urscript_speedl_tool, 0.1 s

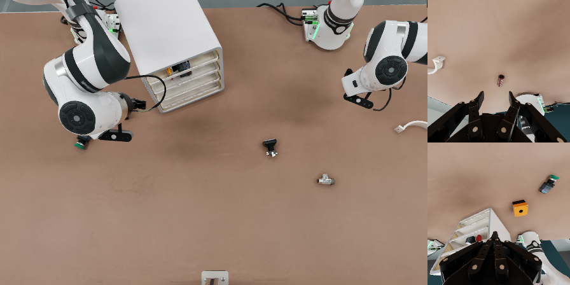R -279 782 423, 0 84 54, -100 -3 5, 0. L 522 893 557, 26 86 44, -88 2 47, 65. Camera 1038, -2 94 34, 100 2 0

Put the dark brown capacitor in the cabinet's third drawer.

speedl(in_tool([0.015, -0.111, 0.098, -0.02, -0.23, -0.04]), a=5) # right
rq_move(255) # right
speedl(in_tool([0.005, 0.036, 0.143, 0.05, -0.16, 0.21]), a=5) # left
rq_move(71) # left
